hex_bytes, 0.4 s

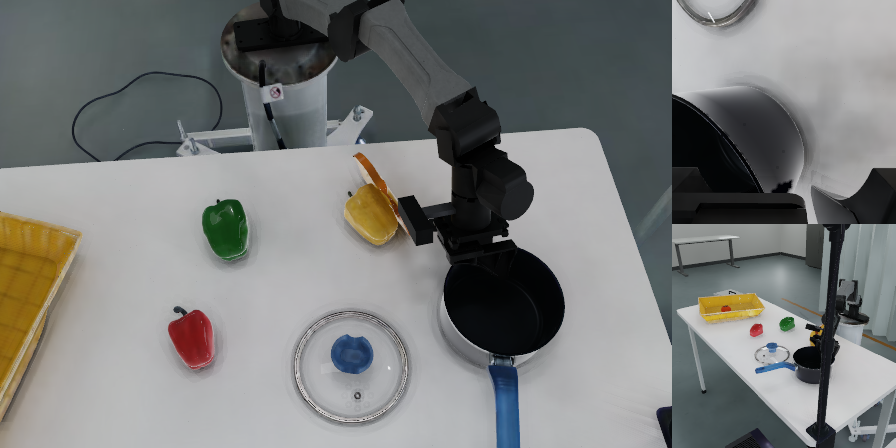R 258 929 450, 10 89 -44, -20 45 87, 58. Camera 971, 1 87 48, 100 -1 0

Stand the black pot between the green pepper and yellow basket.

7FF7F57ED8097F480237E
